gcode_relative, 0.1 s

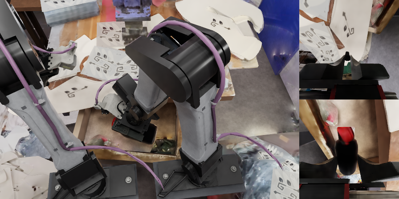R 187 16 -44, 17 31 -94, 91 -42 2, 63. L 326 294 77, 0 -21 -98, -100 -3 1, 19. Camera -116 3 699, 48 -5 -87, -10 -99 0

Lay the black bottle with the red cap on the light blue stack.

T1 G91 G1 X-7.6 Y-5.5 Z3.4 A-1.3 B1.9 C0.0 S21.9
T2 G91 G1 X0.0 Y0.0 Z0.0 A0.0 B0.0 C0.0 S0.0
